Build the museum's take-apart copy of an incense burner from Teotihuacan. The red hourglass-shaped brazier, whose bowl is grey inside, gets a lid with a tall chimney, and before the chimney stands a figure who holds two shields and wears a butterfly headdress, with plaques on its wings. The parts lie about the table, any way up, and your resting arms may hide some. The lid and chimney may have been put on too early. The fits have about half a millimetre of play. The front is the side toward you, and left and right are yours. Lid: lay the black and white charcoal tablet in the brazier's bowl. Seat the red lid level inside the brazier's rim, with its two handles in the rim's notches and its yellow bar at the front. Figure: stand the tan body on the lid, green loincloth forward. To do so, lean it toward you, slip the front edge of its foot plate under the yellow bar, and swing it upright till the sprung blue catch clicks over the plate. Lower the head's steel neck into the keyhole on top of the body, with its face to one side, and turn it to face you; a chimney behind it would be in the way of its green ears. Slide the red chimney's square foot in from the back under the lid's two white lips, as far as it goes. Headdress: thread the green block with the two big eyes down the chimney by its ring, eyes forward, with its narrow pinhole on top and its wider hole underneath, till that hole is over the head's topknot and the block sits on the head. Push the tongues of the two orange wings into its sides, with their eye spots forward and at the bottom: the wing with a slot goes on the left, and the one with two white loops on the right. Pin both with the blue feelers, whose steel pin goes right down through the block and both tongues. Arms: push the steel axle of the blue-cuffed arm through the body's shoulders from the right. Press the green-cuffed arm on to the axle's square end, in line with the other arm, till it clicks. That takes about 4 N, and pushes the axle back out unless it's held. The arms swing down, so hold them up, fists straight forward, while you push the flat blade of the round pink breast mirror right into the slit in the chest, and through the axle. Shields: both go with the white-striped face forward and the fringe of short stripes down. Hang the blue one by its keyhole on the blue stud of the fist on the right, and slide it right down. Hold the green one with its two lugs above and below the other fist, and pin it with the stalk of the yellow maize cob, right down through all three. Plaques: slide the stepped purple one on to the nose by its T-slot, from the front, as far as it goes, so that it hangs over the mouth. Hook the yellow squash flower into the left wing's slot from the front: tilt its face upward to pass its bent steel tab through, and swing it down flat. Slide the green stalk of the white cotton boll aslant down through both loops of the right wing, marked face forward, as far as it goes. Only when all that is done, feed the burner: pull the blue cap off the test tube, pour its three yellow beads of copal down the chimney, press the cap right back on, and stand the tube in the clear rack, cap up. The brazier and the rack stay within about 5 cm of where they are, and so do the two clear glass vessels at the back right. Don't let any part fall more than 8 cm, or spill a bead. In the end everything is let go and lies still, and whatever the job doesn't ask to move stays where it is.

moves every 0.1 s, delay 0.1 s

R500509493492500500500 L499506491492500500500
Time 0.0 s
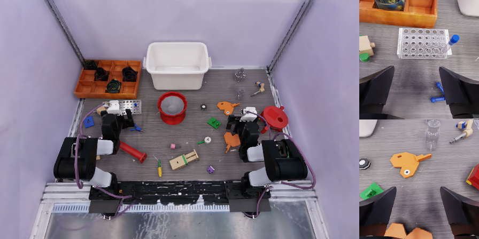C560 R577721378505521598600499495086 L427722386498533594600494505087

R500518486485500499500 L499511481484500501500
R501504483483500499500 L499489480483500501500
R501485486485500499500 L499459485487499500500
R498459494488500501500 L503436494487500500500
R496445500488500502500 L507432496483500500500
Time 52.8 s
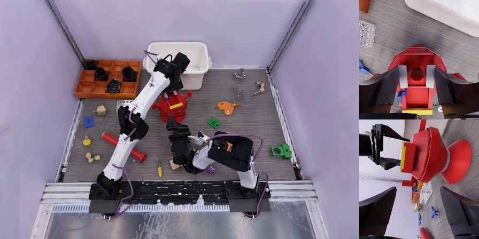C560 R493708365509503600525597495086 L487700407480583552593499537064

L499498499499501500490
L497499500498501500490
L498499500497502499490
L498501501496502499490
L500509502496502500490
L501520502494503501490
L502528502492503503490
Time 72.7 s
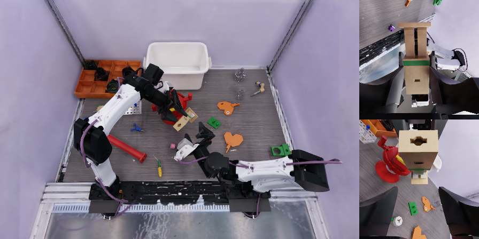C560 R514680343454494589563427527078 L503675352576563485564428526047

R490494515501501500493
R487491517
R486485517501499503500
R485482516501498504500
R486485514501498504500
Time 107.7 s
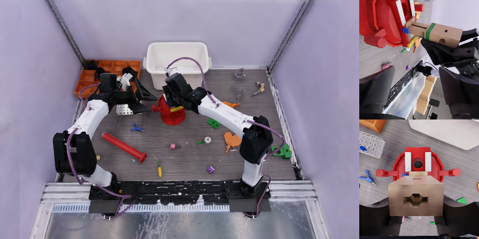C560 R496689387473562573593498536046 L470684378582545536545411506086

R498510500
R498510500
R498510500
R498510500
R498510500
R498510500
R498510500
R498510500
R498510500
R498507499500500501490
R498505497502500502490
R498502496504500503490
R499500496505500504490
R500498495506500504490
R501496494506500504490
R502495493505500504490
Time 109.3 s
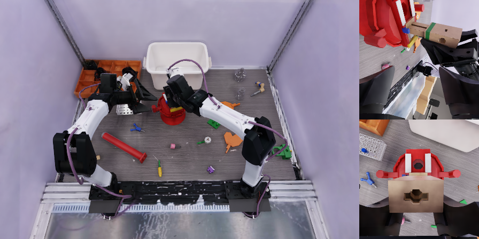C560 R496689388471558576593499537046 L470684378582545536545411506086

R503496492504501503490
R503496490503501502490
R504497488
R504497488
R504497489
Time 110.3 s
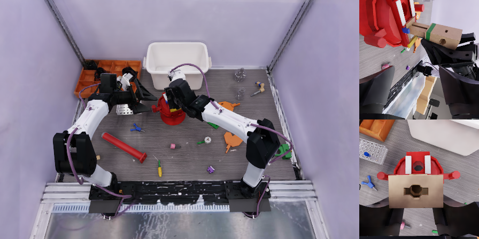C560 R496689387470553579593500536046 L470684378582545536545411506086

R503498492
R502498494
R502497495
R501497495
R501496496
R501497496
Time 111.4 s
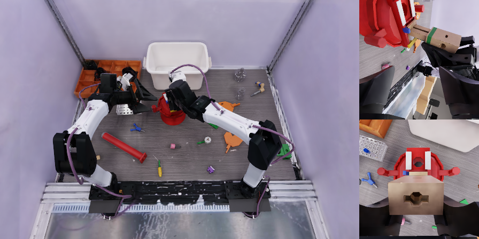C560 R497689385470554578593500536046 L470684378582545536545411506086

R499497502
R499498502
R500498502
R500498502
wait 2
R500499502497500499490
R500500502495500498490
R499500503493500497490
R498502506493500497490
R496503509493501497490
R496503509493501498490
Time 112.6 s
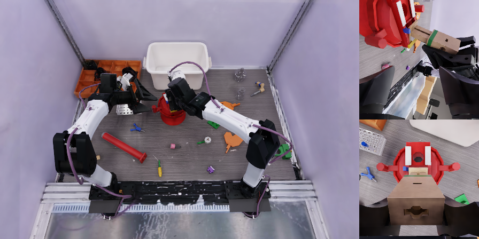C560 R498689383472562573593499536046 L470684378582545536545411506086

R496504510493500498490
R495505511493500498490
R495505511493500498490
R495506511493500498490
R495508511495500499490
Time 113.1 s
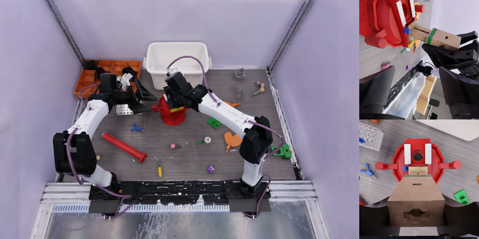C560 R497689384475570567593499536046 L470684378582545536545411506086

R495509511497500499490
R494511511
R493512512498500500490
R494512512
R494512512
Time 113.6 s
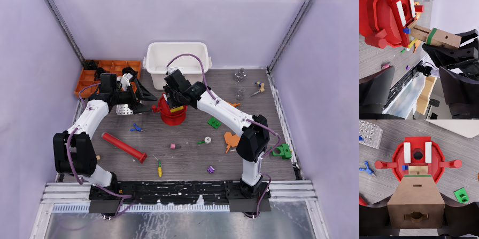C560 R497689384476572565593499536046 L470684378582545536545411506086

R493512512
R493512511
R493512511
R492512510
R492511510
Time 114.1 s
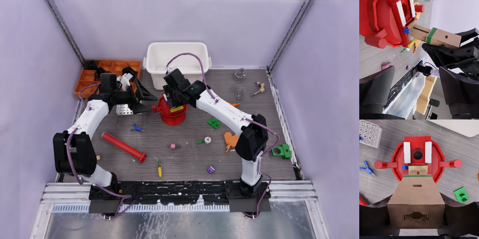C560 R497689384476573564593499536046 L470684378582545536545411506086

R493511509
R493511509
R493511509
R493510508
R493511508
R493510508
R493511508
R493511509
R493511508
R493511508
R493511508499499500490
R493512508497499499490
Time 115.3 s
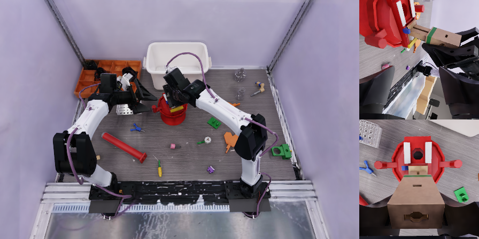C560 R497689384476573564593499536046 L470684378582545536545411506086

R494512508495499498490
R495512507494499498490
R496512504494499498490
R497513503494499498490
R497513501493499497490
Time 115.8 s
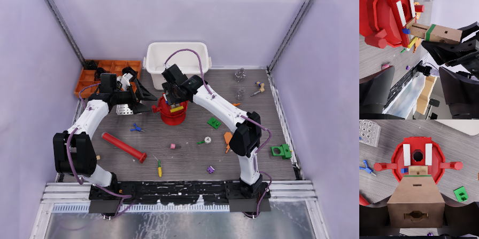C560 R496689386478577559593499536046 L470684378582545536545411506086

R498513501492499497490
R498513500492499497490
R499514499492499497490
R499515499491500496490
R499515499491500496490
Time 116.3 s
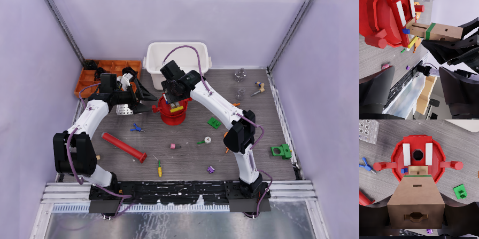C560 R496689387480582554593499536046 L470684378582545536545411506086

R500516499491500496490
R500516499491500496490
R500516499493500497490
R500515499494500497490
R500515499496500498490
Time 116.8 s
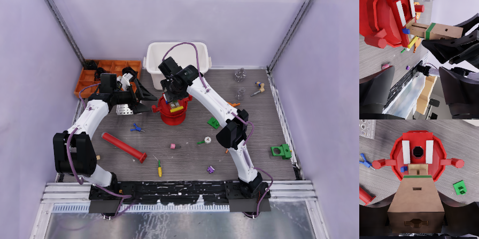C560 R496689387482585549593499536046 L470684378582545536545411506086

R500515499496500498490
R500515499496500498490
R500515499496500498490
R500515499497500498490
R500515499497500498490
R500515499497500498490
R500515499497500498490
R500515499496500498490
R500515499496500498490
R500515499497500498490
R499513498499500499490
R499510497501499500490
R500508496503500501490
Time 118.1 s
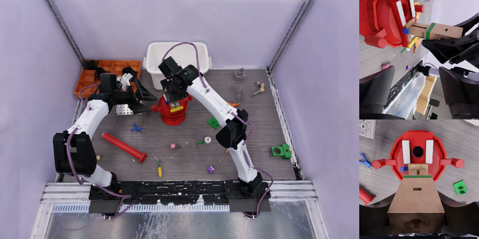C560 R496689387481585549593500536046 L470684378582545536545411506086

R500506496505500501490
R501503496506500501490
R502501496507500501490
R502499495507500501490
R502497494508500500490
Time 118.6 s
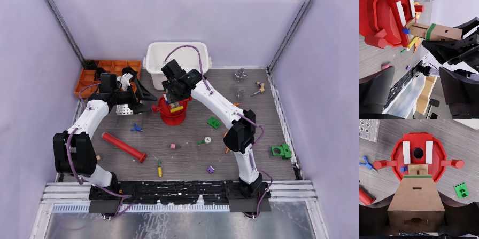C560 R497689386478581554593502536046 L470684378582545536545411506086

R503498493506501499490
R503498492505500499490
R503499491503500498490
R504499490
R504499490
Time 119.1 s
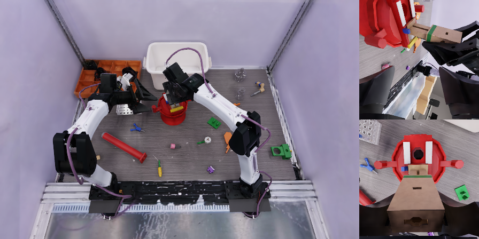C560 R497689386477578557593502536046 L470684378582545536545411506086

R504499490
R504500491
R504499491
R504500491
R504500491
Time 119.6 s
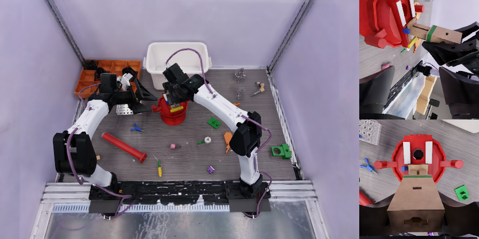C560 R497689385477577559593501536046 L470684378582545536545411506086

R504500492
R504499493
R503499494
R503499494
R503499494
R503499495
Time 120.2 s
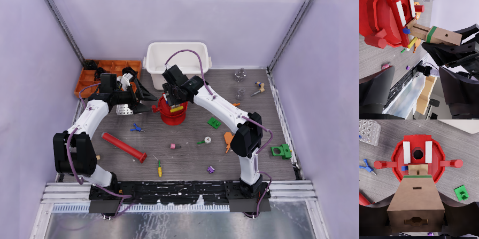C560 R497689384478577560594499535046 L470684378582545536545411506086

R502499497
R502499498
R502499498
R502499498
R502499498
R502499498
R502499498
R502499498
R501499498
R501499498
R501499498
R501500499497500499490
R501500500494500498490
R501501501492500496490
R498503507492501496490
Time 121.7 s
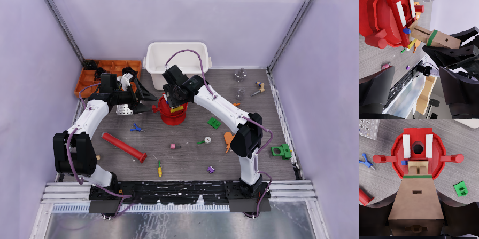C560 R498689382480581554593499537046 L470684378582545536545411506086

R496504511493501497490
R496504511493502497490
R496505511493501497490
R496506512493501498490
R496508512496501499490
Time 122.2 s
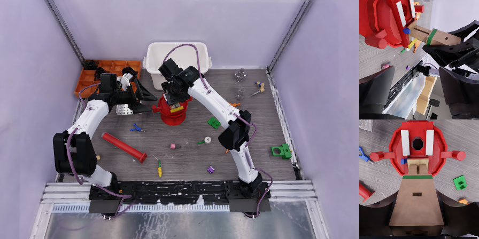C560 R498689383484588544593499536046 L470684378582545536545411506086

R496509512498501499490
R495511512499501500490
R495512513
R495512513
R495512513
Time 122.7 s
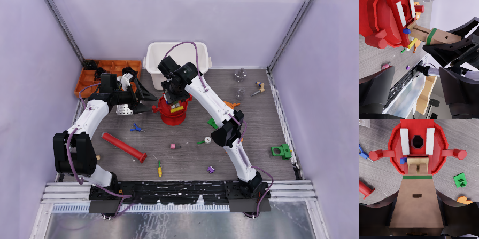C560 R498689383485590541593499536046 L470684378582545536545411506086

R495512513
R495512514
R495513514
R494512513
R493512512
R493512511
R493512510
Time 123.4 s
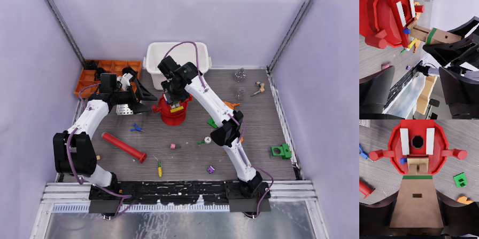C560 R498689383485590541593499536046 L470684378582545536545411506086

R494512509
R494512509
R494512509
R494512509
R494512509
R494512509
R494512509
R494512509
R494512509
R494512509498500499490
R494513509499500499490
R494512509
R495512508
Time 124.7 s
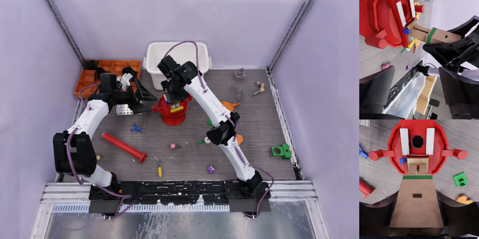C560 R498689383485590540593499536046 L470684378582545536545411506086

R494512508
R494512508
R494512508
R494512508
R494512508
R494512508
R494512508
R494512508
R494512508
R494512508
R494512508
R494512508
R494512508
R494512508
R494512508
R494512508
R494512508
R493511508
R493510508502500499490
R494510506
R495510505
R497510505
R498511503
R498511503
R497509504
R496510505
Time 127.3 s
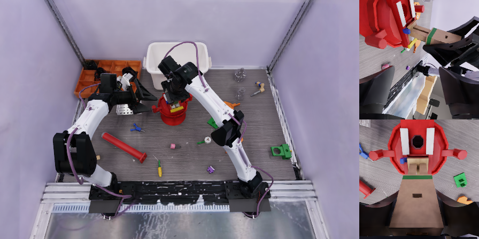C560 R498689383484590541593500537046 L470684378582545536545411506086

R497511505
R497511504
R497511504
R497511504
R497511504
R497511504
R497511504
R497511504
R497511504
R497511504
R497512505498501497490
R498513506497501498490
R498513506497501498490
R498513505
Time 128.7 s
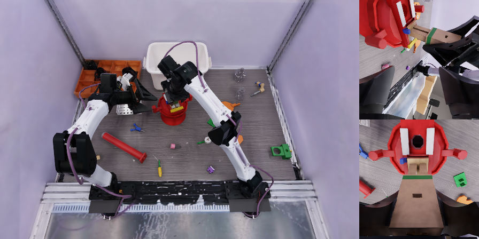C560 R498689383485590540593499536046 L470684378582545536545411506086

R497513504
R496513503
R496513504
R495513504
R495512505
